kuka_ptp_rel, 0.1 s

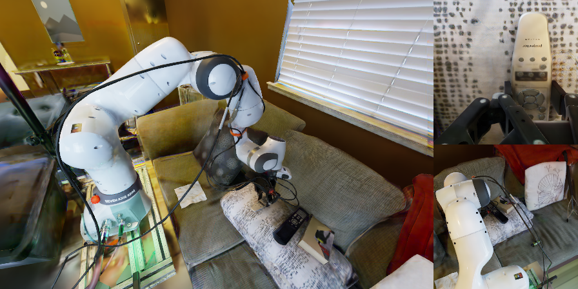R joints -3 59 -7 -104 -10 156 -5, 549 -118 -228, -13 -15 -98, -13 98 -13, 46. Camera 98 -479 517, 38 71 -59, 88 -47 -1

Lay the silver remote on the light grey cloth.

PTP_REL {A1 0.35, A2 -2.74, A3 -0.11, A4 -2.51, A5 -0.09, A6 -0.21, A7 0.14}
GRIP(6.6)
